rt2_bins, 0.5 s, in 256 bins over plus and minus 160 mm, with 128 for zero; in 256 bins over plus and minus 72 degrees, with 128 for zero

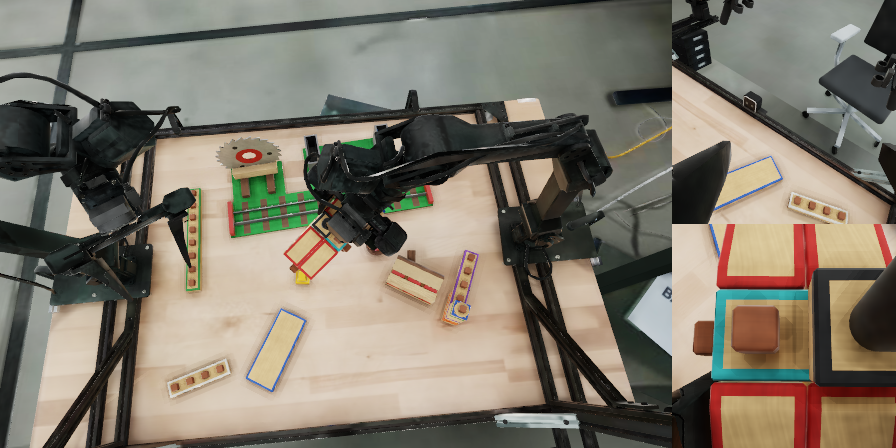R -19 -28 262, -3 47 -88, 68 66 33, 63. L -114 224 370, -78 -39 -49, -52 84 16, 79. Camera -261 -15 890, 36 -2 -93, -9 -100 -2

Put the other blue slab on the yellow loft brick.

0 150 130 132 129 151 75 183 83 55 65 96 67 107 0
